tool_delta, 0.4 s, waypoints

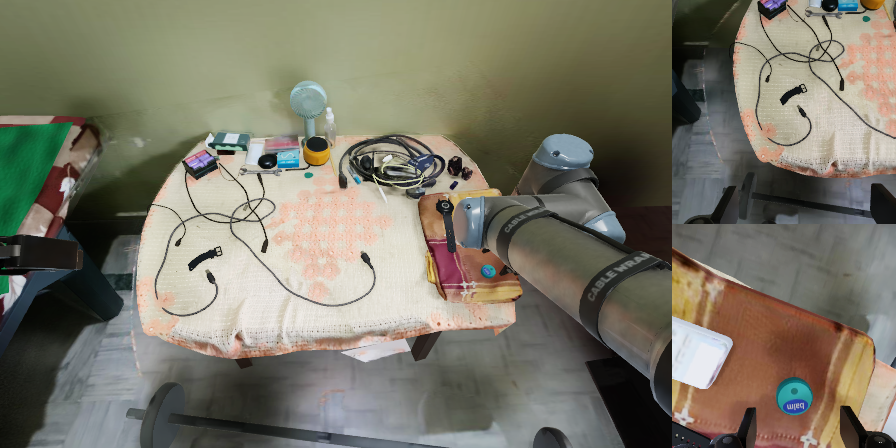R 358 684 435, 0 100 -1, 36 -1 -93, 60. L -324 341 213, 0 88 48, 100 -2 5, 88. Camera 762, 0 79 62, 100 0 0

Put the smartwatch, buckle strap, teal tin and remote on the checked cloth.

R451519352515512452499
